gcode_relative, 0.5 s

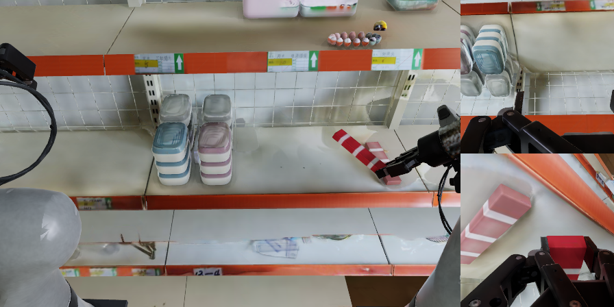R 409 -366 69, 28 56 -78, -73 65 20, 39. L 245 386 409, 49 -2 -87, 0 100 -2, 87. Camera -242 -8 706, 74 4 -67, 4 -100 -2

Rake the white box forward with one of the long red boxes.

T1 G91 G1 X-8.0 Y65.7 Z21.0 A9.4 B8.0 C-5.2 S0.3
